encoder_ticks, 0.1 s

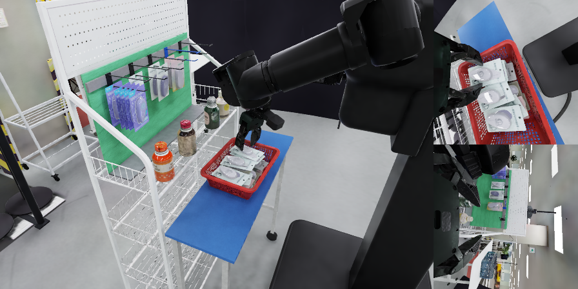R joints 57 -1 -7 -141 -3 -10 11, 340 -233 278, 99 15 7, 14 -99 9, 89. L joints -62 8 -101 -77 -50 -33 -61, 360 -74 -32, 14 -6 -99, 43 90 0, 54. Camera 50 872 618, 36 -76 -54, -91 -42 0
2700,2035,1968,439,2013,1931,2174,89,1347,2139,896,1173,1477,1674,1358,54

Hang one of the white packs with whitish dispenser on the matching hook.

2700,2035,1968,439,2013,1931,2174,89,1354,2129,894,1194,1467,1672,1371,23
